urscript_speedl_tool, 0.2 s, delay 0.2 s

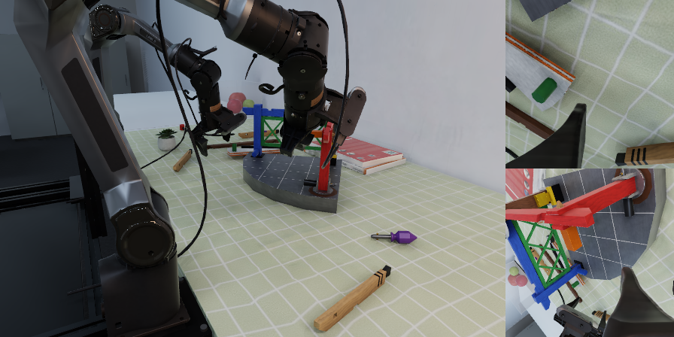R 91 155 593, 11 69 72, -42 69 -59, 29. L -107 269 940, 4 93 38, -67 30 -68, 81. Camera 337, 0 34 94, 100 0 0

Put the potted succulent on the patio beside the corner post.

speedl(in_tool([0.000, 0.000, 0.000, 0.00, 0.00, 0.00]), a=5) # right
rq_move(178) # right
speedl(in_tool([-0.134, 0.009, 0.062, -0.03, -0.36, 0.28]), a=5) # left
rq_move(45) # left
